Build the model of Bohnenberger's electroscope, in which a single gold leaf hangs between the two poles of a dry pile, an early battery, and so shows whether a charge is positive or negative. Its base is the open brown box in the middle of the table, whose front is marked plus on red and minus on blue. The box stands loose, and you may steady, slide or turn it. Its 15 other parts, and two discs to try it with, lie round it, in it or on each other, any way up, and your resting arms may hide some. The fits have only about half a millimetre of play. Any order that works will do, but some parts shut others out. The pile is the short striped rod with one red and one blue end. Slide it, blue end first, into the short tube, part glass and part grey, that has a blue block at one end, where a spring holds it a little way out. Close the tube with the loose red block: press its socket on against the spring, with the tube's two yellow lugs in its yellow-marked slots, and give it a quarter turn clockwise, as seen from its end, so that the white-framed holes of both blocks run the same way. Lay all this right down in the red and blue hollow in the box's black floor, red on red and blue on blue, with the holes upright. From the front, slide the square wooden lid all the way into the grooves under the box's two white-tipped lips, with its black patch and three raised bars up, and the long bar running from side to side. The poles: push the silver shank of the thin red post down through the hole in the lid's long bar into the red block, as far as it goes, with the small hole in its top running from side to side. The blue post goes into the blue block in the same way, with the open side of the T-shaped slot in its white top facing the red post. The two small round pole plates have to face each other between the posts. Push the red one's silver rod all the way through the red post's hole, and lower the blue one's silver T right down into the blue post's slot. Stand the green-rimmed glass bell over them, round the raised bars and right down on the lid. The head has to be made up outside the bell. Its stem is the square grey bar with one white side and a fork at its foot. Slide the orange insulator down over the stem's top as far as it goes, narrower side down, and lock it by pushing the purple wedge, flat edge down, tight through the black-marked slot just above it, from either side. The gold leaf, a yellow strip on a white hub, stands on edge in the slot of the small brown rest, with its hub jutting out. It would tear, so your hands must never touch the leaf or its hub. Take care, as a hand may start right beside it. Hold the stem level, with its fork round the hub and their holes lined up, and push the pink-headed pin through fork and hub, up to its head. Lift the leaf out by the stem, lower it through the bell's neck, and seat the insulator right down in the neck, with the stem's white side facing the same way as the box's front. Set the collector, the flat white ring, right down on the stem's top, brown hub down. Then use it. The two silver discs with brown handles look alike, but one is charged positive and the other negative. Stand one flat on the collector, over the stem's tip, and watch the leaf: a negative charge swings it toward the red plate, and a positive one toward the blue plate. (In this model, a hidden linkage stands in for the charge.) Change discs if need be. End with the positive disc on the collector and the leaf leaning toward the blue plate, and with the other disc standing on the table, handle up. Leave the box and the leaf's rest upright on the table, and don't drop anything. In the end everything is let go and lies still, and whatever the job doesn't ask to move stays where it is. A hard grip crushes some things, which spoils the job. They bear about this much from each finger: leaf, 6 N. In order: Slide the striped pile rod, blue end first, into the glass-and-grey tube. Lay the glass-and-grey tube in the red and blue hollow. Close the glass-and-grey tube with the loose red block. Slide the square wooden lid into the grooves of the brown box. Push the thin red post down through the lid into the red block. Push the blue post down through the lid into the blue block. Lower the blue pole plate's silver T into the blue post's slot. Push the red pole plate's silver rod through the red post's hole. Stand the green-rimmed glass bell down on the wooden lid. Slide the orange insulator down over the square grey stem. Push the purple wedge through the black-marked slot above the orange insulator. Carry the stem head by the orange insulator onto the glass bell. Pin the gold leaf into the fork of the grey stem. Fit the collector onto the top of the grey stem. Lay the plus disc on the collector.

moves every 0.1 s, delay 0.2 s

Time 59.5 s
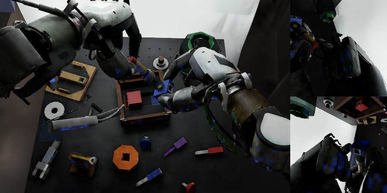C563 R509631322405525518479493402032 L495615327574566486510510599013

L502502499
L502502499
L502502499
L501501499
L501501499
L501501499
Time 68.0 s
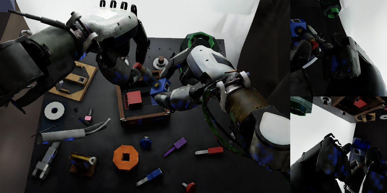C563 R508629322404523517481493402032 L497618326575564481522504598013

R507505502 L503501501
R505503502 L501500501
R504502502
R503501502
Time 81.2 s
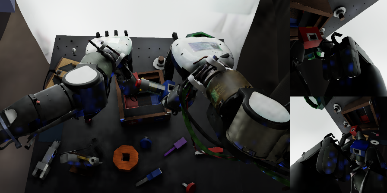C563 R510627319423564506495502400032 L492651341564577507473513595032

L495484509495484488490
L495484507494485488490
L494484506494485488490
L492483506494484488490
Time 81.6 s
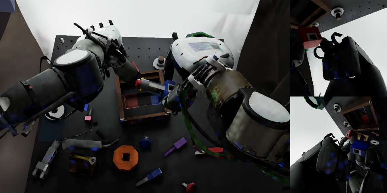C563 R510627319423564506495502400032 L491646344573567515458527586032

L492484504493485488490
L492484502493485488490
L492483500493485488490
L492483498493486488490
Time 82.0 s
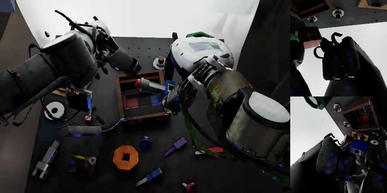C563 R510627319423564506495502400032 L490640345579556524447544573032

L493483496492486487490
L492483495492487487490
L492482492492487487490
L492482490491487487490
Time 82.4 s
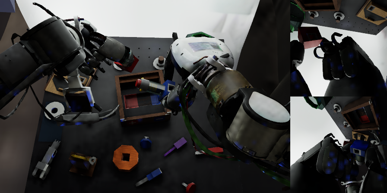C563 R510627319423564506495502400032 L487634343583546533444561556032

L493482487491488487490
L493482485491489487490
L492482482490489486490
L491482480489489486490
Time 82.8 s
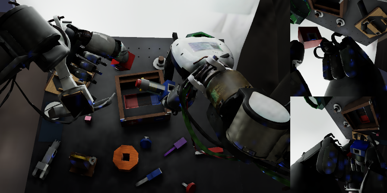C563 R510627319423564506495502400032 L486627339584536542448577538032

L490482476489490486490
L491481473489491487490
L495488478492494491490
L498494486496497495490
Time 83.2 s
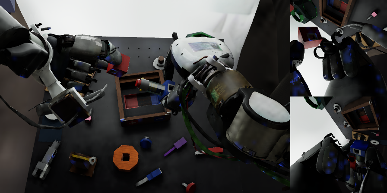C563 R510627319423564506495502400032 L483620330583527548460590518032

L501498491498499497490
L502498492498499497490
L503498493499499497490
L504500496
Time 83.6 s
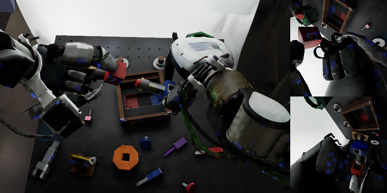C563 R510627319423564506495502400032 L483618325583525549466594510032

L506502498
L506502499
L504502499
L503501500
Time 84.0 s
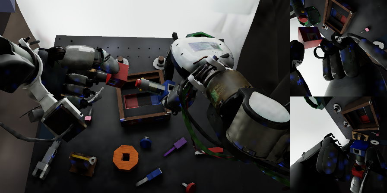C563 R510627319423564506495502400032 L484618323583523550468594509032

L502501500
L502501500
hold
hold
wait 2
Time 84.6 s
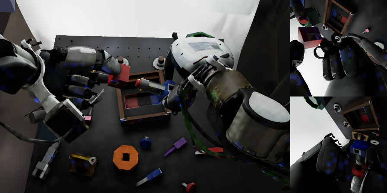C563 R510627319423564506495502400032 L485618323583523550468594509032

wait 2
L502501500
L504501499
L506502498499501500490
L506502498
L506503498
L506503499
